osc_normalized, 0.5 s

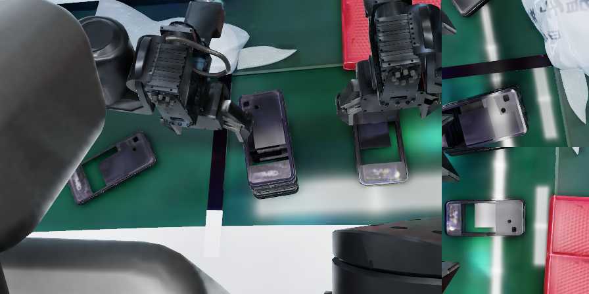R 361 -240 103, 0 0 -100, 9 -100 0, 94. L 337 16 104, 0 0 -100, -13 -99 0, 94. Camera 4 -192 879, 36 23 -91, 8 -97 -21

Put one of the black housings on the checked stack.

[0.000, 0.000, 0.000, 0.000, 0.000, 0.000, -0.76, 0.048, -0.303, -0.057, 0.011, 0.002, 0.333, -0.77]
